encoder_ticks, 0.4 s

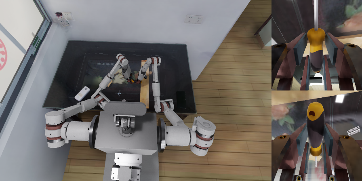R joints 144 -111 -89 -67 1 117 115, 529 -28 139, 4 25 -97, -99 14 0, 27. L joints -128 -108 125 -82 -23 113 -132, 536 26 133, -4 -25 -97, 99 -14 0, 33. Camera -144 -47 1260, 46 2 -89, 5 -100 0
3691,781,1030,1280,2057,3382,3355,27,591,814,3473,1119,1782,3333,544,33

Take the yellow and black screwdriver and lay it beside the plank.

3691,781,1030,1280,2057,3382,3355,12,592,814,3476,1116,1782,3333,547,78
